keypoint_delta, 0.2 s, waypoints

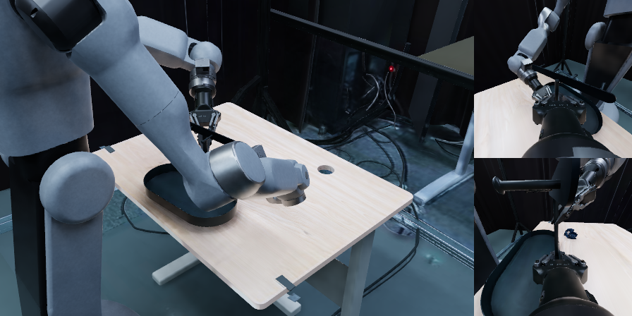R -84 783 1118, -67 43 60, 66 0 75, 15. L -86 678 1113, 5 53 -85, -100 0 -6, 11. Camera 816, 0 53 85, 100 0 0

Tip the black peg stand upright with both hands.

R501502503509500512488500489 L499507503511500501488500500
